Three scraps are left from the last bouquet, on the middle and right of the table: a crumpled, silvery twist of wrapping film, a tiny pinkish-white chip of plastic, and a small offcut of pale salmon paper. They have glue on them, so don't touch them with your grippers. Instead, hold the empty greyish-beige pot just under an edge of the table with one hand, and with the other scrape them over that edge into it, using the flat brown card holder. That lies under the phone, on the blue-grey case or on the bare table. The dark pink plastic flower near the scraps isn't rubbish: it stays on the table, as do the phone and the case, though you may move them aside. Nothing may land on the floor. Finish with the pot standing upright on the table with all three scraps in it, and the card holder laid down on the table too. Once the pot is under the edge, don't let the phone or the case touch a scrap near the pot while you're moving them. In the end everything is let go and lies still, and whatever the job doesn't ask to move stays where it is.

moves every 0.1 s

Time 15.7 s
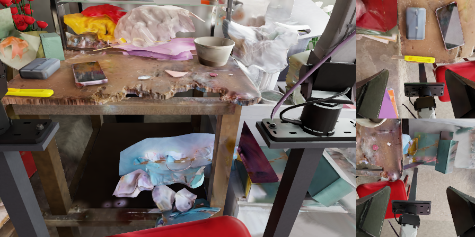C531 R575497428497588548600500505087 L404498415498589545600500505087

R491510501499498500460 L508512503499498500500
R483519502497496499460 L515523505497495500500
R475528503496494499472 L522533507496492499500
R471526504498495498500 L523531508498490500500
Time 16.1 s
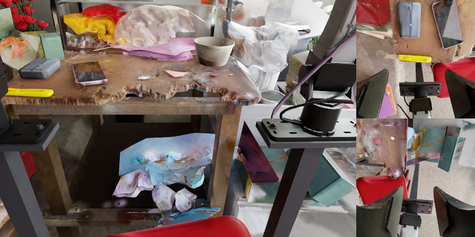C531 R569506428493591541599502512046 L409507416499592538600499506087

R473525505500496497500 L522528509501487501500
R482514505502499497500 L514516507503489501500
R483514506502499498500 L514516508503488501500
R481517506502499498500 L514518509502488501500
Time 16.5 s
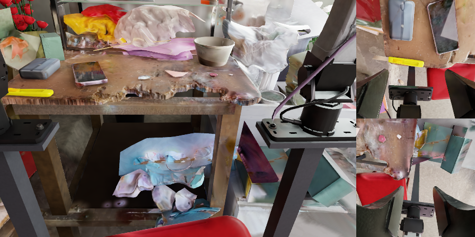C531 R561514428492592537598501518045 L416516419496593535599499514087

R474526505499497497500 L520527509500488501500
R480520504500498497500 L515521507500490501500
R480520507500498498500 L515524508500489501500
R479525508499498497500 L516528510499488501500
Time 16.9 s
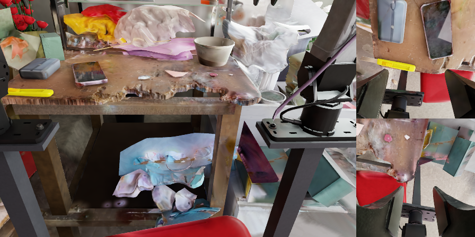C531 R554521428491593535597500525045 L422524421494594534598499521087

R474533508497497497500 L521536510496488501500
R479527507497498497500 L516529509497489501500
R480527508497498497500 L514529509498489501500
R478527508498498497500 L513530508499489501500
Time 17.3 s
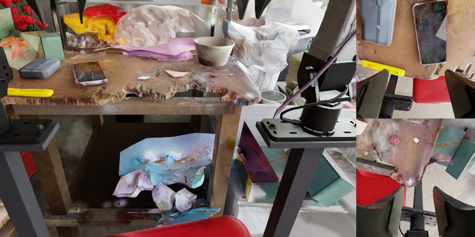C531 R546530430491595530595499531045 L428533423492595530596499528087

R473533506497496497500 L517536508498490501500
R479528505497498497500 L513530506497492501500
R481529506498499498500 L511529506498493501500
R481531507498499498500 L510529507500493502500
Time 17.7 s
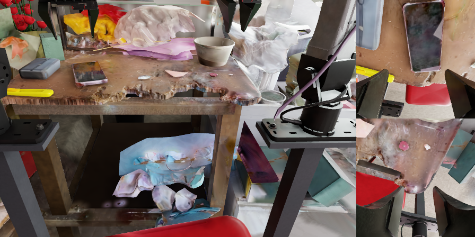C531 R538539431491596526593499536045 L433543426491596527594500534087

R478535505497498497500 L511533505499494502500
R479537505498498497500 L509533504499496502500
R483532504 L506527504500496502500
R488527504500501498500 L503521503501497502500
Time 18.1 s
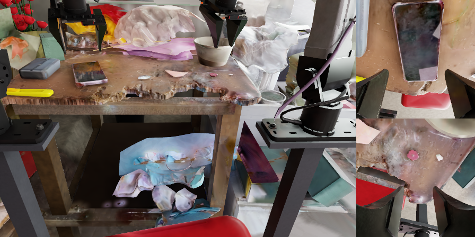C531 R532549431491597522592500540045 L436552427490596526593500536087

R491522505 L503517503501497502500
R495515504 L501513501
R496514502 L500509499499498502500
R497513501 L499506498499499503500
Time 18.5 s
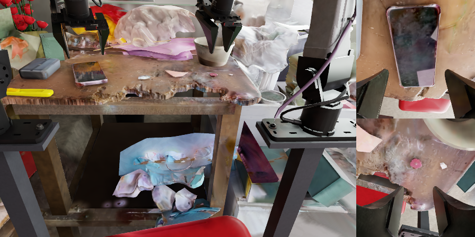C531 R529553433490597523592500540045 L437555428490596527593499537087

R497515499500501497500 L498505497498499503500
R498516498499501497500 L498505496498499503500
R498515499499502497500 L497505496497499503500
R499514500499502497500 L498504496498499502500
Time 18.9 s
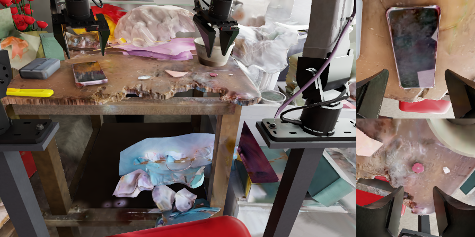C531 R528556433490597523592500540045 L437556428489596527593500537087

R499514499499502497500 L498503496
R500511498499502497500 L498501496
R501508497499501497500 L499501496
R501506497499501497500 L499500497
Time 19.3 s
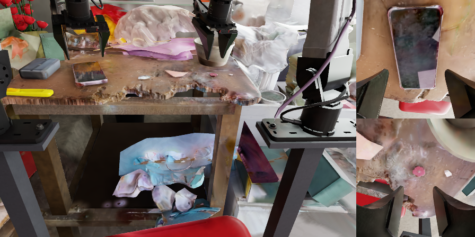C531 R527558433490597524592500540045 L437556428488596527593501538087

R502506497499501497500 L500500498
R502506497499501497500
R502506496499502497500
R502506497499502497500
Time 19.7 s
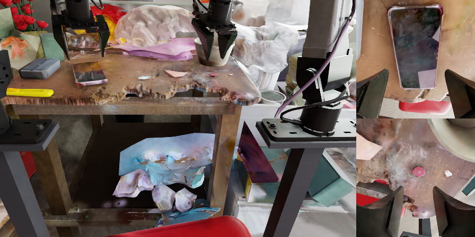C531 R527559433491597523592499540045 L437556428488596527593501538087

R502504498
R502502499
hold
hold
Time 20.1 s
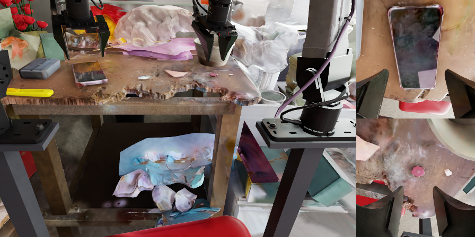C531 R528560432493597523592497538045 L437556428488596527593501538087

hold
hold
R499507500500499501495 L500508499500499500500
R499516500500499501495 L500516498500498500500
R498521501 L501521500
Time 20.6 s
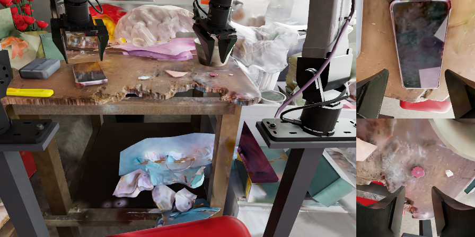C531 R528562432494597522592497538041 L436559425487596523592503539087

R497521503 L502520505
R496514505 L503514511504498499500
R496511505 L503512512504499499500
R496509504 L503510512504499499500
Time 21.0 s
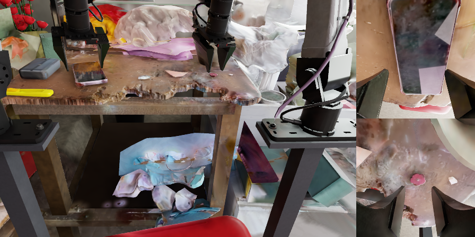C531 R528567432494597522592497538041 L436564424487597522592503540087

R497510503 L502511511504499500500
R498511502 L502512509503499500500
R497510502 L502511509503500500500
R497510502 L502511509503500500500
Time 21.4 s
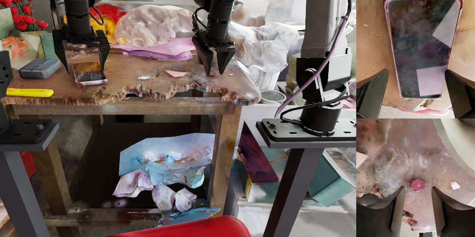C531 R528571432494597523592497538041 L437566425487597523592503540087

R497509502 L502512509503500500500
R498506502 L502512509503500500500
R498503502 L501512508
R498502502 L500511507
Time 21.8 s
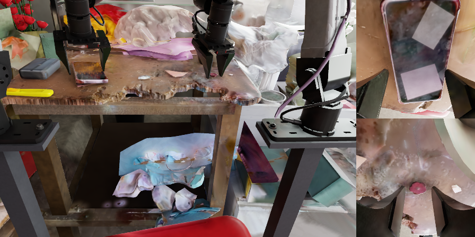C531 R528572432494597523592497538041 L437566425487596524592502540087

R498502502 L500511507
R498502502 L500511507
R498502502 L500511507
R498502502 L500511507
R498502501 L500511507
R498502502 L500511507
R498502501 L500511507
R498502501 L500511507
R498502501 L500511507
R498502501 L500511507
R498502501 L501503507
R498502501 L502495507
R498502501 L502496507
R499502501 L502496507
R499502501 L502498508
R499502501 L502500508
R499502501 L502502508
R499502501 L502505507
R499502501 L502508507
R499502500 L502511507
R499502500 L502510507
R499502500 L501510507
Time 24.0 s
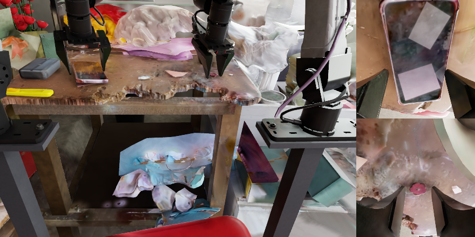C531 R528572432493597523592497538040 L437566425488596524592502540087

R499502500 L501510507
R499502500 L501510506
R499502500 L501510506
R499502500 L501510506
R499502500 L501510506
L501510506
L501510506
L501510506
L501510506
L501510506
L501510506
L501502507
L502493507
L502493507
L502494507
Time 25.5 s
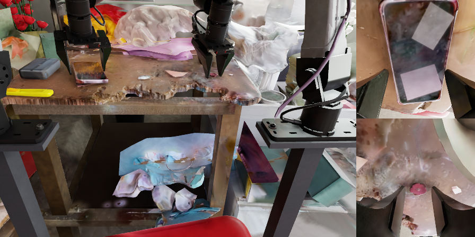C531 R528572433493597523592497538040 L437566426488596524592502540087

L502494508
L502494508
L502494508
L502494508
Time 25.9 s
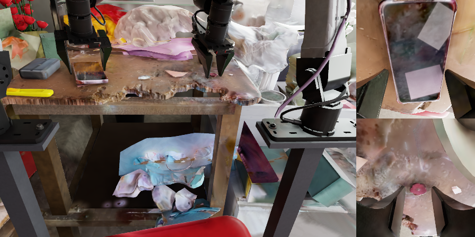C531 R528572433493597523592497538040 L438566426487596525592502540087

L501494506
L500495504
L500495502
L500496501
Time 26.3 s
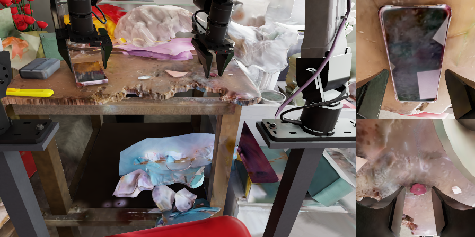C531 R528572433493597523592497538040 L438565428487596526592502540087

L500497500
L500498500
hold
hold
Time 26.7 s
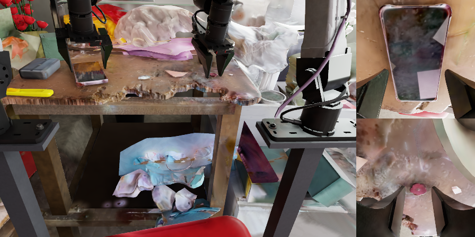C531 R528572433493597523592497538040 L438565427487596525592502540087

L500501500
L500503500
L500504500
L500506500
L500508500
L500510500
L500512500
L499514499
L499514498
L499513498
L499513497
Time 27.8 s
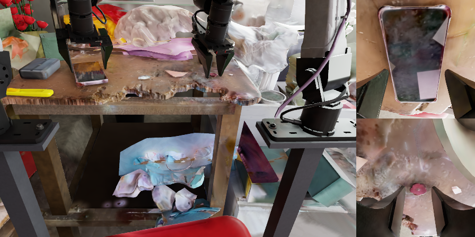C531 R528572433493597523592497538040 L438565428487596526592502540087

L499512497
L499512497
L499510498
L500506500
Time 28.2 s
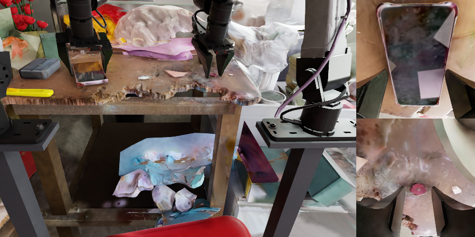C531 R528572433493597523592497538040 L438568427487596525592502540087

L500502501
hold
hold
hold
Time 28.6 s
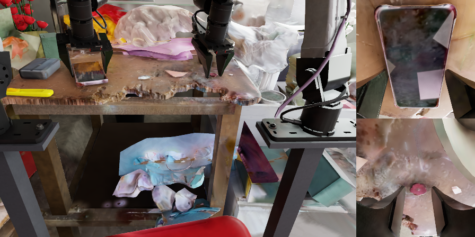C531 R528572433493597523592497538040 L438569427487596526592502540087

hold
hold
R500502500499500500470 L500499499500500500479
R500502500500500500470 L500499499500500500479
R500502498499500500481 L500499499500500500487
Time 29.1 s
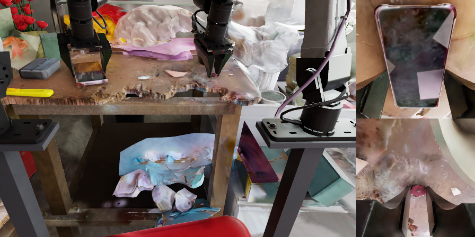C531 R527572433493597525592497538024 L438569427487596525592502540081

R501502497498500499487 L500499499500500500486
R501502497498500499487 L500499499500500500486
R501502497498500499487
R501490497 L500486499
R501478497 L500472499
R504467494 L502458506500495499490
R506456491 L505445513501491499490
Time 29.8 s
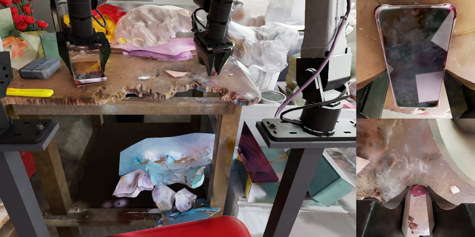C531 R527570433493597523592497538024 L438565427486596522591504541081

R513458481500501500490 L511449527504483499490
R520460472501502501490 L512464530503477500490
R525467466501503501490 L512483526500473501490
R529477460499503500490 L512496522497471501490
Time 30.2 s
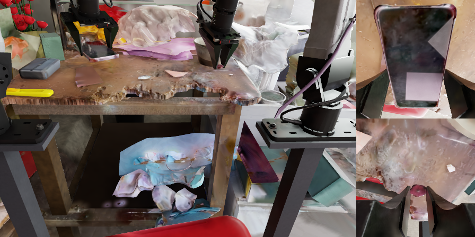C531 R531563427492596525592497538024 L442556438483596524581500558081

R531485460498504499490 L511497522497470501490
R531488462498504499490 L512492526499469501490
R525496470499504500490 L512490529501469502490
R520505477500503500490 L512491527500469502490
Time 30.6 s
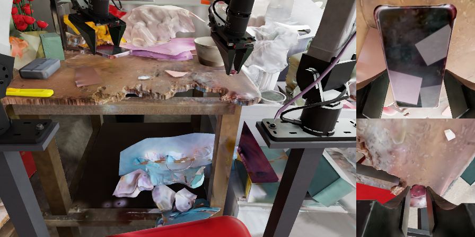C531 R539564416494597523593497536024 L445556448478596517561500579081

R513513486 L512492524499469502490
R507515495502502501490 L511493522498469502490
R502510504504502503490 L508504517498471503490
R500508507504502503490 L506513511497475503490
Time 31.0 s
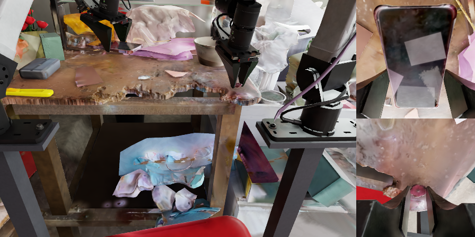C531 R542571412495598521593497536024 L449557459475596512537498593081

R500504506503502502490 L502513501496482503490
R500500504502502501490 L500513496496489503490
R501500504502502501490 L499510495498494503490
R501500504 L499509497499497502490
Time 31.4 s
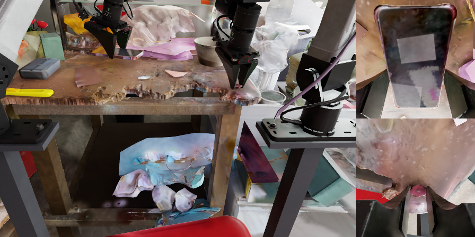C531 R542572413495598521593497535024 L449563460473596506526501597081

R501500504 L499512496
R501500504 L500512498
R500500504 L501511500
R501500504 L501509502
